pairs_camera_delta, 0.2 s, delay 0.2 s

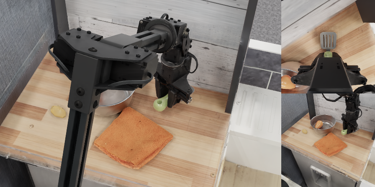R 51 5 854, -1 66 75, 66 56 -49, 18. Camera 684, 0 -65 -76

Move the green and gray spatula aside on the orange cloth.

position x=+8 y=+6 z=-5 rotation rx=+0.7 ry=+0.2 rz=-0.2 grip=-14
